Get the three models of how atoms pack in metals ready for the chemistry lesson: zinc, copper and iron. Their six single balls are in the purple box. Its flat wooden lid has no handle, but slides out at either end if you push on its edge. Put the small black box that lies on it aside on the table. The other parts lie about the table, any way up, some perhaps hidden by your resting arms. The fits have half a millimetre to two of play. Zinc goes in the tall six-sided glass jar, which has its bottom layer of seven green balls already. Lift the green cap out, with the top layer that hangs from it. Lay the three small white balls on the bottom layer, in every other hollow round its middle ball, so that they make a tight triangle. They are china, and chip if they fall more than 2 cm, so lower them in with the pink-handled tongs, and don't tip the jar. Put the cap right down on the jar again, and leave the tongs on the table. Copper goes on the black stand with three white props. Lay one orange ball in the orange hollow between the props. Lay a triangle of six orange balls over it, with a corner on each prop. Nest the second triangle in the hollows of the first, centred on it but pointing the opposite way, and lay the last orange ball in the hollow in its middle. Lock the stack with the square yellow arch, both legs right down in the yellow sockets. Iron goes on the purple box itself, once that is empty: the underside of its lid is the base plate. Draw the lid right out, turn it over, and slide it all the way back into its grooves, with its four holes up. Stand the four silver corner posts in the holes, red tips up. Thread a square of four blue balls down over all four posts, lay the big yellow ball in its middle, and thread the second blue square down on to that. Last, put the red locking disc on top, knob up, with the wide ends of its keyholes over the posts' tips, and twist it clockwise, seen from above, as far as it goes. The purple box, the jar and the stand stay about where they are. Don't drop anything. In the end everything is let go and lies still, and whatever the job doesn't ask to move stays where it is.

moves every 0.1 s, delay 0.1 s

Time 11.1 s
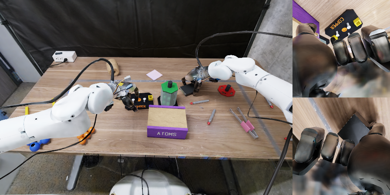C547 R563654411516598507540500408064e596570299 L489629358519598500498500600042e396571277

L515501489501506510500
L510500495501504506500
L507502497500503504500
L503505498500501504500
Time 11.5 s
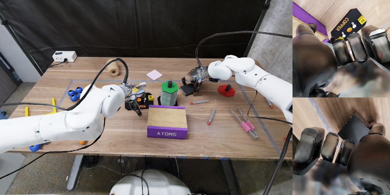C547 R563654411516598507540500408064e596570299 L492630354508600500504499600042e400572284

L503507497500501504500
L504507496500502504500
L504506497500502504500
L504506497500502504500
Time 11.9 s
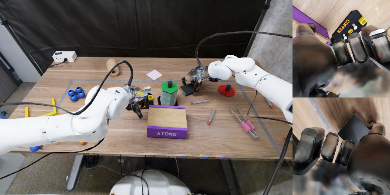C547 R563654411516598507540500408064e596570299 L493632353503600500506500600042e402572286

L503504498500501503500
L502502499
hold
hold
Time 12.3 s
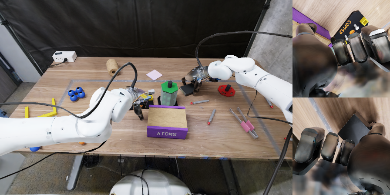C547 R563654411516598507540500408064e596570299 L494633352500600500507500600042e403573287

hold
hold
R500500500500500500528
R500500500500500500528
R500500500500500500517
